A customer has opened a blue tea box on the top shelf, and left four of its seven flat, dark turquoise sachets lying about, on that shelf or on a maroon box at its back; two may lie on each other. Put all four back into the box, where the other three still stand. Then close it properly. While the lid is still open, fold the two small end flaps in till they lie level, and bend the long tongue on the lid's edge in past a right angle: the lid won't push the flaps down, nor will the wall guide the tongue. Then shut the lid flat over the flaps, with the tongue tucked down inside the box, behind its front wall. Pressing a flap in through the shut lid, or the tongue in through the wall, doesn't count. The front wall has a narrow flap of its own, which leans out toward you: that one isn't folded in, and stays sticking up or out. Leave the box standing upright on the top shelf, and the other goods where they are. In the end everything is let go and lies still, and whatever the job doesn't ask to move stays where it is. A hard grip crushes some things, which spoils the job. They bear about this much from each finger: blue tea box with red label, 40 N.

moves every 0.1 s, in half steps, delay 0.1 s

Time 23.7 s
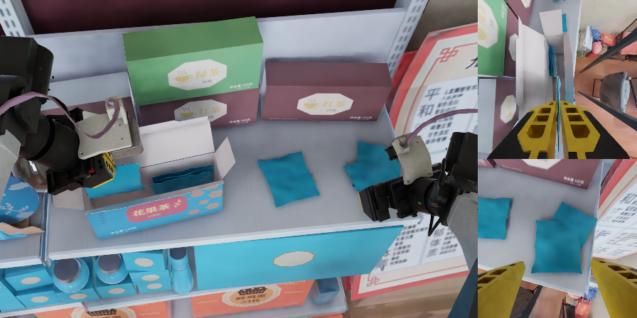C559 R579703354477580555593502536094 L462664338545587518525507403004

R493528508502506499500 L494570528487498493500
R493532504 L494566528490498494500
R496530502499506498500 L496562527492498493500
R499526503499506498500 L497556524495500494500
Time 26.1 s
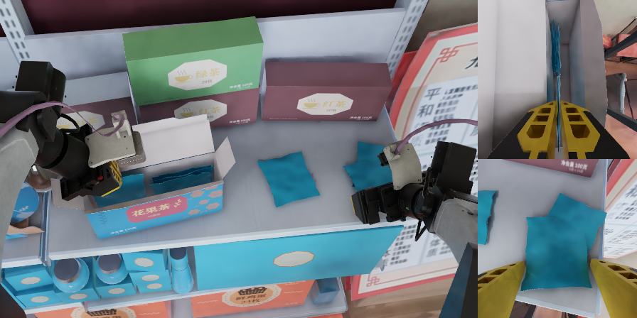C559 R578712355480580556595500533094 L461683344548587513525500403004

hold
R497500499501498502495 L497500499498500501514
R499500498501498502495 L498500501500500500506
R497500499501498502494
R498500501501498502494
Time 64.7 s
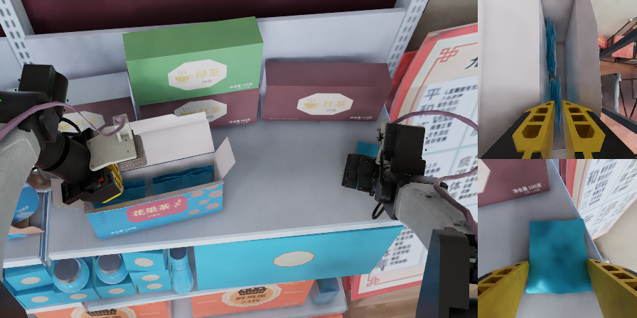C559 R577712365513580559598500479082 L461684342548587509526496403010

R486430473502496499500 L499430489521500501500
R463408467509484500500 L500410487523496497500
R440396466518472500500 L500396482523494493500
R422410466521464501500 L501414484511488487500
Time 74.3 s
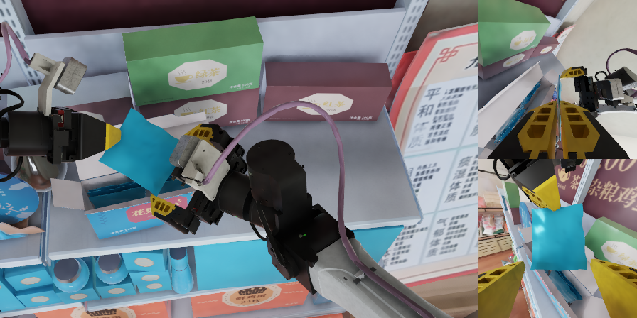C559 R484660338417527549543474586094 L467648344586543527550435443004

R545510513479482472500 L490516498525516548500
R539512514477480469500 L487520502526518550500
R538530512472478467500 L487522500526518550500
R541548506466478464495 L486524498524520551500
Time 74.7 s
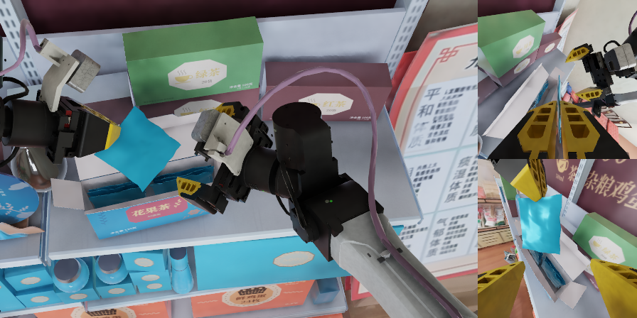C559 R493657344419538546538474589094 L467646344579554528555456429004

R542554503464478465495 L486524498524520551500
R543550500464478465491 L483526497524522551500
R543546496465478466491 L482530496524522551500
R545546495465478466491 L481534494522524552500
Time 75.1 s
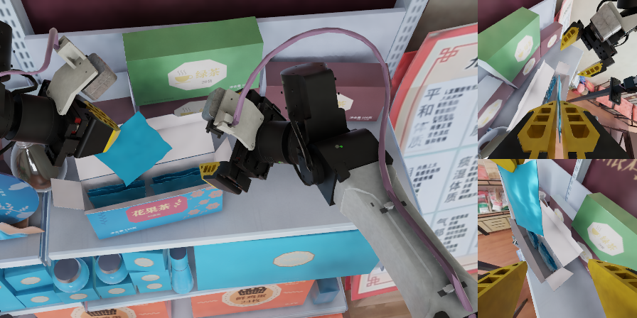C559 R498660350424554537530478593087 L466646343571564528554476419004

R546548492463478467491 L481536494522524552500
R545550491461478468491 L479536490521526550500
R542550485462480470491 L477536487519526546500
R536544477468484476491 L477530487514520540500
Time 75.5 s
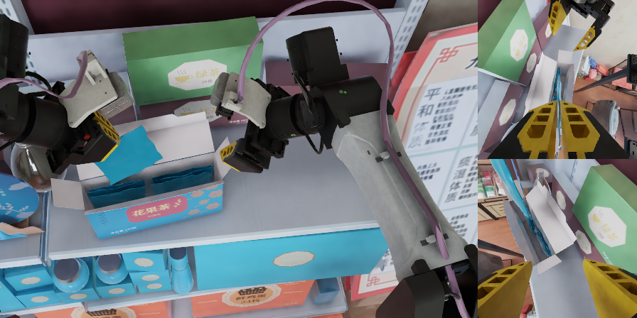C559 R505664356432570524519486597071 L466651342560576527543498410004

R530540471471486479491 L478520480512516532500
R525532474476490483491 L481506476512514528500
R521526480479492486491 L485502474509512522500
R520526483480494488491 L487498480510510520500
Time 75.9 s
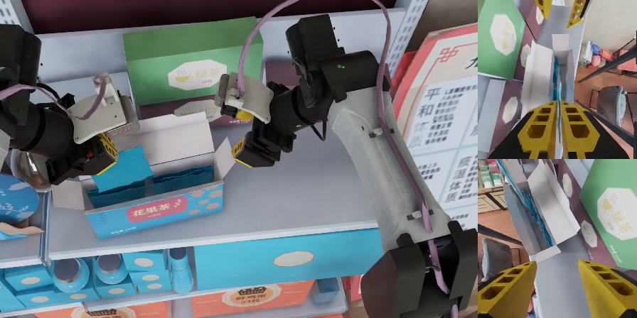C559 R508667357438577515513492599058 L464656339553582523533505406004

R520524485480494488491 L487502480507508519500
R520524485481494489491 L487504480507508519500
R518524486481494489491 L488502481507508519500
R518524482480496492491 L488498486508506516500
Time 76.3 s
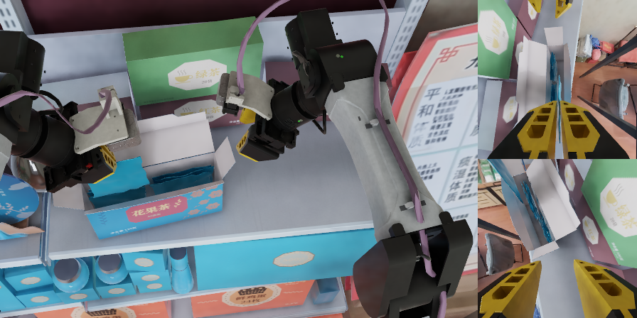C559 R510668357441580511511494599045 L464658337550584521527508404004

R513520482484496495491 L489492492509502513500
R510518479485498497491 L490492494507500510500
R509514482487498497491 L491490496507498510500
R507514483487498497491 L491490496506498508500
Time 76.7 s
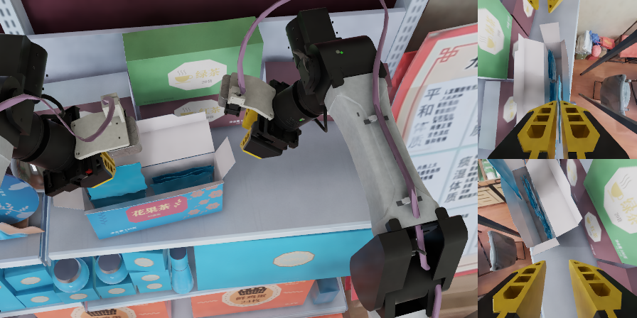C559 R511669357443582509510496599031 L463658336548585520525509403004

R507514483487498497491 L491490496506498508500
R506512486488498499491 L492490497505498506500
R504508491493500499491 L495494498505498504500
R502502495496500500491
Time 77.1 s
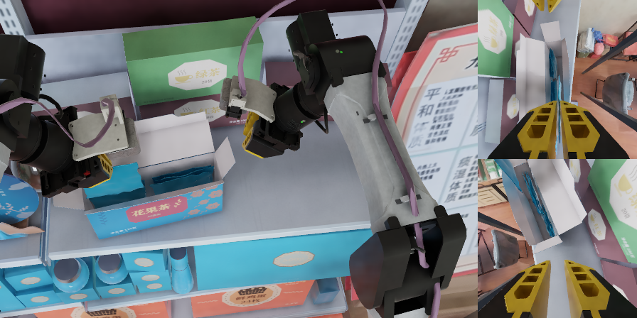C559 R512671356444583505509500600018 L462657335545586523525512404004

R498498496498500501493
R497498499499500503495
R496498500501500502495
R496498500501500502495
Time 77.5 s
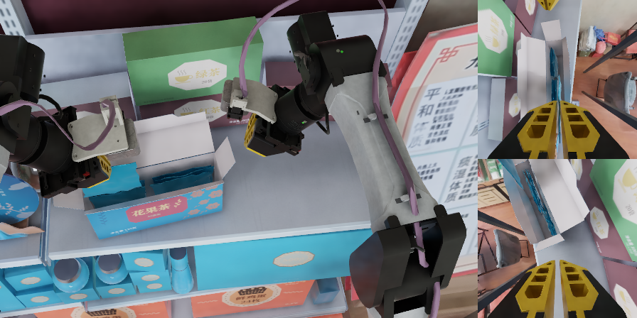C559 R512671356444583504510501600006 L462657335544586524525514404004

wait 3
R497500499498500501506
L502508504495500498500
L500516504493500499500
L501540511485498497500
L500562518477498494500
L498586523471498492500
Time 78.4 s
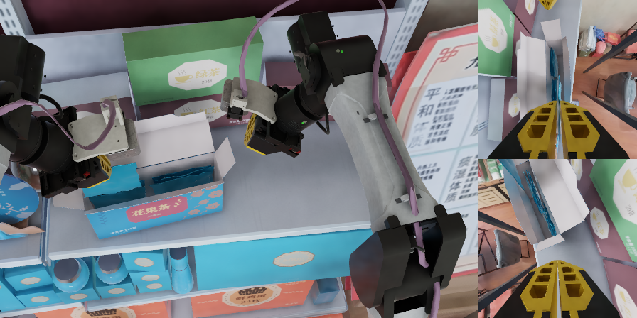C559 R512671355444583504510501600000 L462658335544587523525512404004

L498596523469498491500
L497590520475498490500
L495582521481498489500
L493574522486498491500
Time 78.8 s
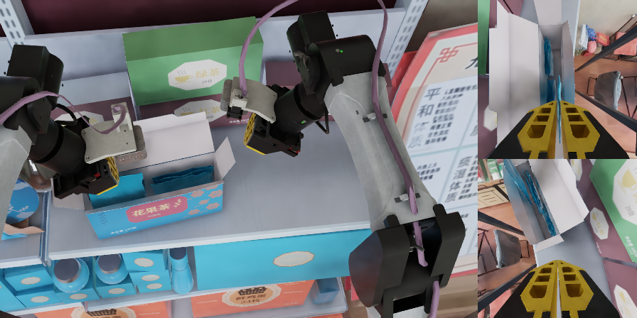C559 R512671356444583504509501600000 L462671338545589511525499403004

L496570522489498492500
L497560520492500493500
L498552514494500492500
L498536510495500491500
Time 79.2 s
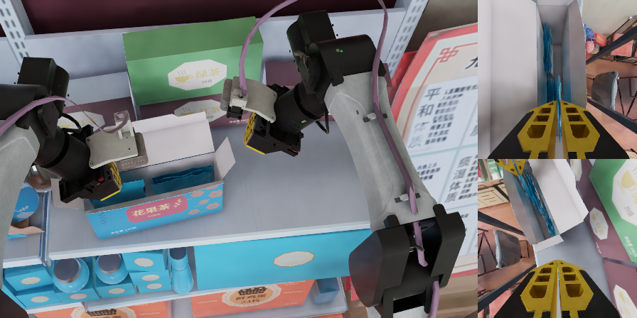C559 R512671356444583504509501600000 L462680340546589508526495404004

L498524505496500493500
L498516505496500493500
L497512504496500493500
L498512501495500494514
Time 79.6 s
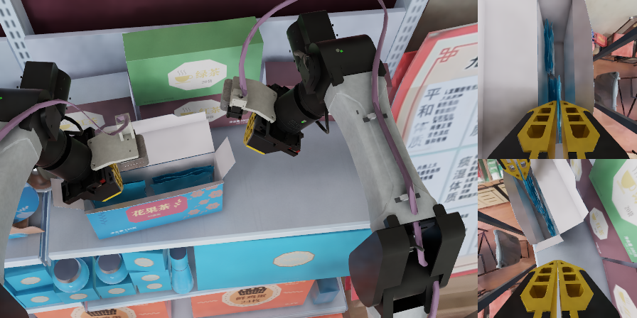C559 R512671356444583504509501600000 L462682341546588508526495404004

L498512501495500494506
L498514501495500496500
L500512500495500496500
L501508497
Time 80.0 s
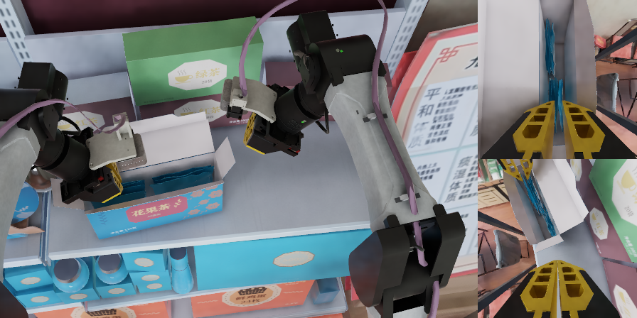C559 R512671356444583504509501600000 L461683341548587508526494404010

L501504497
hold
L499490498503500501500
L498480496505500502500
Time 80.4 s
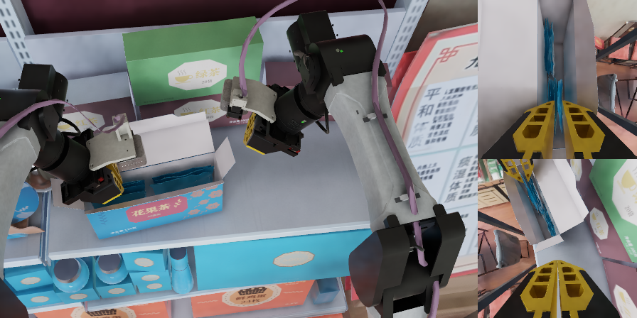C559 R512671356444583504509501600000 L461684341549587507526493404010

L500452491512500501500
L498424487521500501500
L484394481527494500500
L468370476530488498500
L443384473523480497500
L428408474513476495500
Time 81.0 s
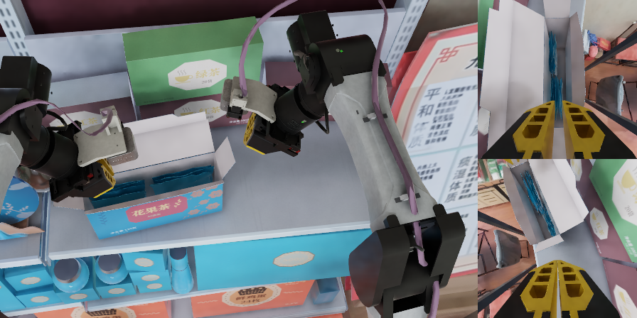C559 R512671356444583504509501600000 L458673340549585517529502404010

L428434478506476495500
L426460479502474495500
L432474477502476495500
L438480476504478494500
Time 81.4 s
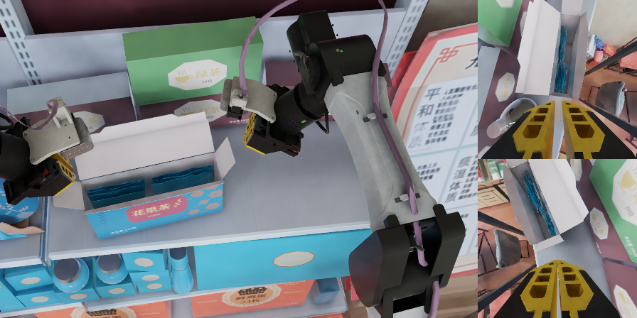C559 R512671356444583504509501600000 L445668338549584524542501409010

L460478480504484495500
L476488488506488499495
L486494494508490498495
L486498494506490499496
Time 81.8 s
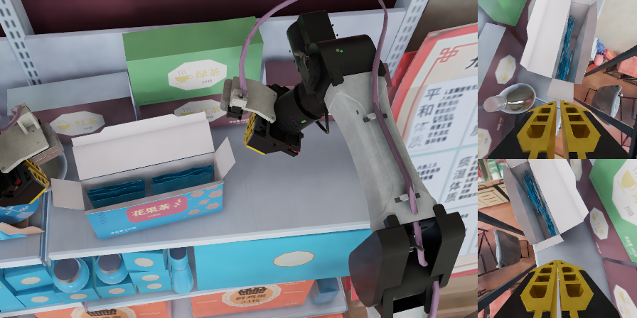C559 R512671356444583504509501600000 L437670335549583525549497413002

L481494498509488500500
L485488501510490502500
L489486501510490502500
L491482500510492502506
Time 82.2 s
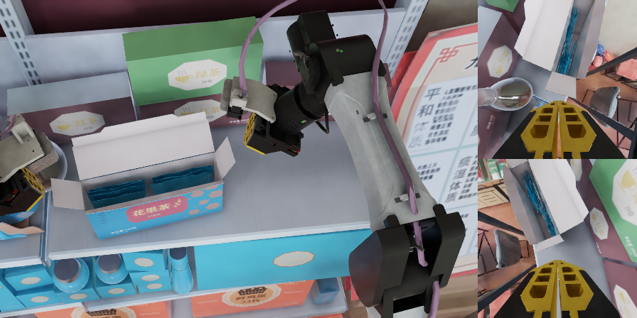C559 R512671356444583504509501600000 L435674334549583526553495415000

L491482500510492502500
L488482499510492502500
L491480500510492502500
L495476498510494502500
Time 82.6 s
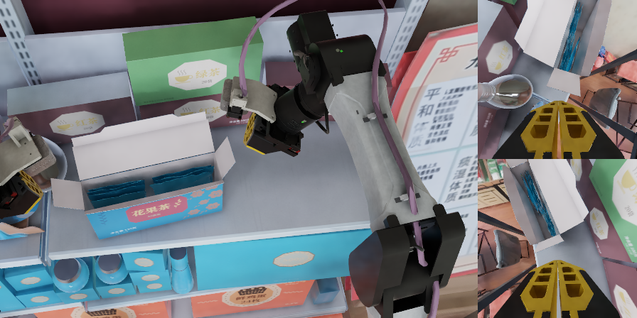C559 R512671356444583504509501600000 L433677334549583527555495417000

L497470499510496502500
L500468500510496502500
L500468500510496502500
L500468500511496503500
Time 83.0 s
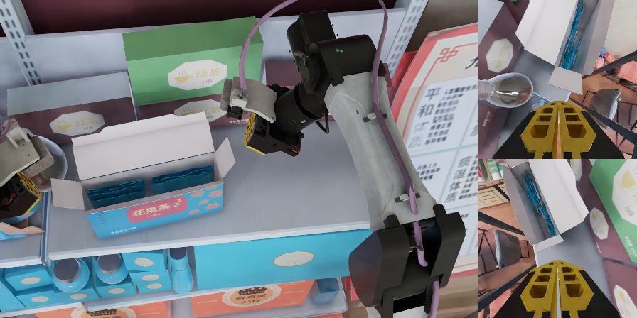C559 R512671356444583504509501600000 L433677334549583527556495417000

L501472497508498503500
L501484497
hold
L499506503
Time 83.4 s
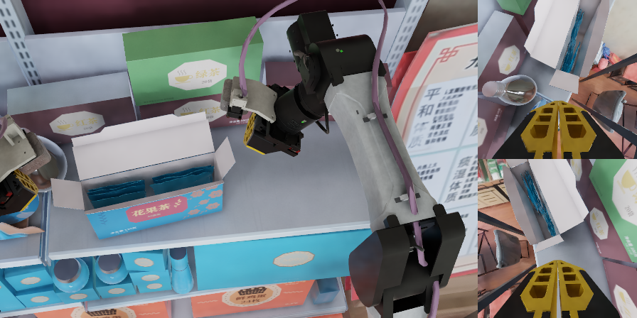C559 R512671356444583504509501600000 L433673334547582532557500418000

L499506503
L499506503
L499506503
L499504503
L498504501
L499504503
L498504501
L498504501
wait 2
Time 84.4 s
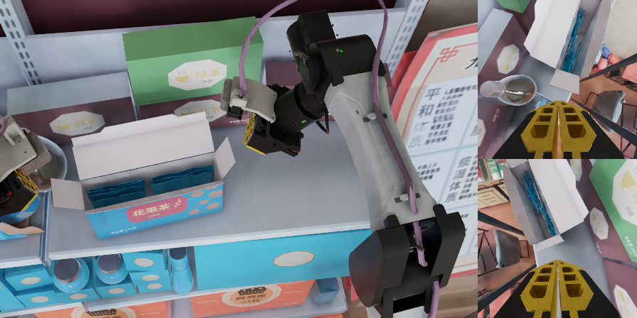C559 R512671356444583504509501600000 L433673334548582531557499418000

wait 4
R496506497 L502508499
R495512496502498499500 L503516501
R486526491 L513530503501498502500
R481530489504498500500 L521544502
R464512487510498502500 L543528509
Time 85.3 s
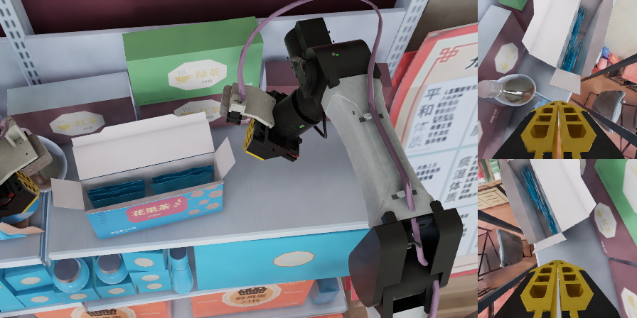C559 R512676355445583500510506599000 L433676334548582530557497418000

R454486490515498503500 L564498519506498504500
R446468492518500504500 L576476526510498506500
R446468492517502503500 L575472524507496505500
R463476494512502501500 L548476516507494505500
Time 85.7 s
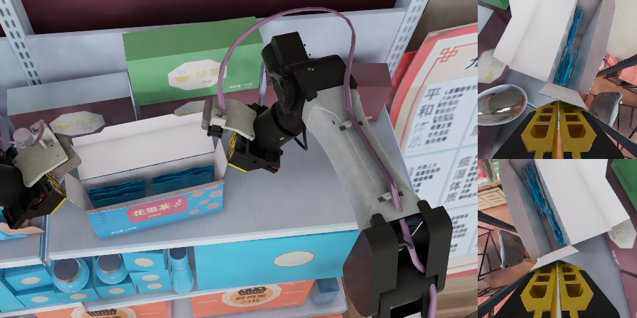C559 R504679352444583500507506600000 L443680336549582528556495417000

R466482495511504499500 L539480514507494505500
R469486496511504499500 L533482517510494506500
R469488496510504497500 L533484517510494506500
R471494492510502497500 L535490516510496506500
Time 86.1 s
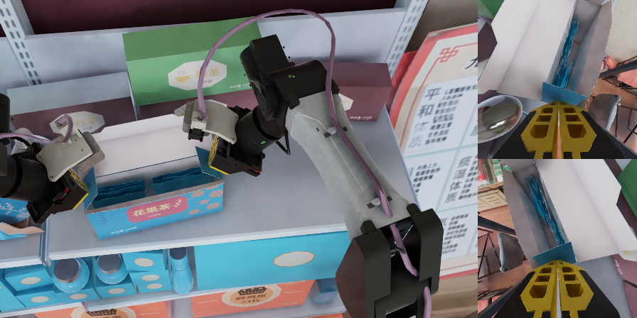C559 R497679350443582500508505600000 L450680338548583528557495418000

R479496498511502499500 L526496511509496504500
R487500500511504499500 L518502509509496504500
R490496503511504499500 L514504506507496505500
R493488504513504498500 L512500505507498505500
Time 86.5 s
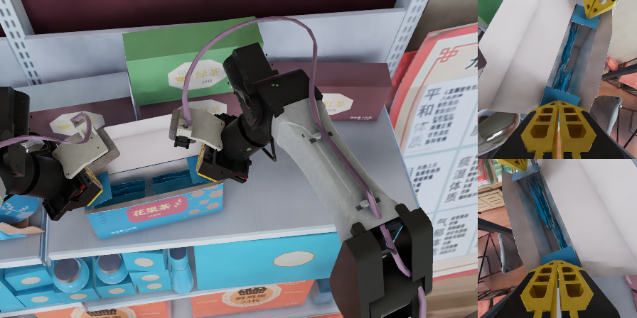C559 R493682349444583499508506600000 L454681339548583529557495418000

R495486503513502500500 L512498505509498504500
R496490502513502498500 L508504503507498505500
R498494501513502498500 L510508502506498504500
R499488503513502498500 L508502503507498505500
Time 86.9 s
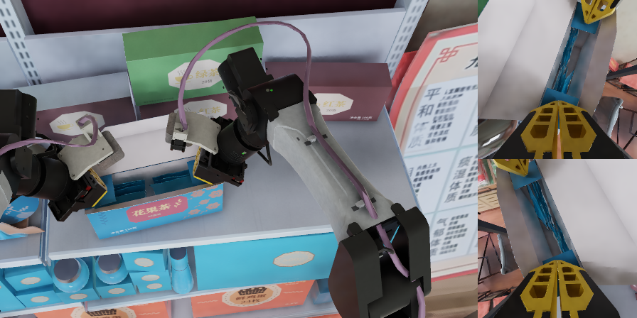C559 R492684349444583500508506599000 L455682340548583529558496418000

R501484502513500498500 L505496502507498505500
R504484503511500499500 L505494502507500505500
R504484503511500499500 L504492500507500505500
R504484503511500499500 L504492500506500504500
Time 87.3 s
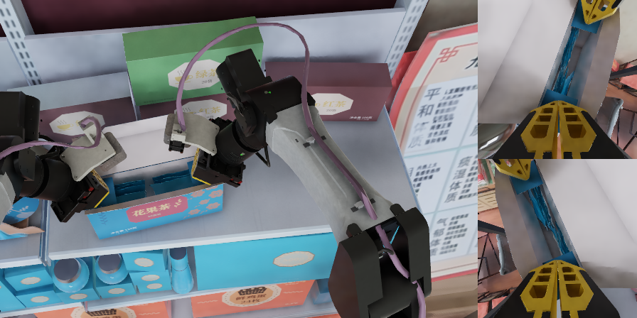C559 R491684349444583501508505600000 L456683340548583530558496419000

R504484503511500499500 L504492500506500504500
R504484503511500499500 L502492499506500504500
R501486502509500500500 L502490499506500504500
R501490502 L500492500
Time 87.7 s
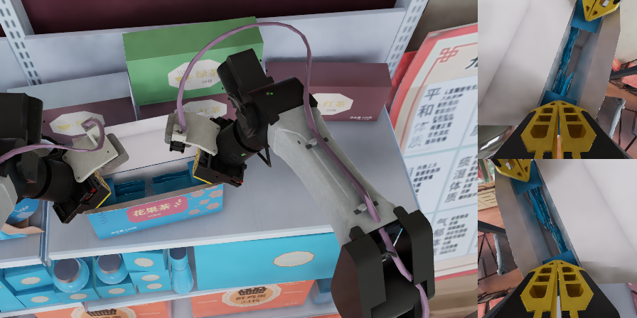C559 R492683349444583503509502600000 L456683340547583531558498418000

L499496503
hold
R500506500
R499504498
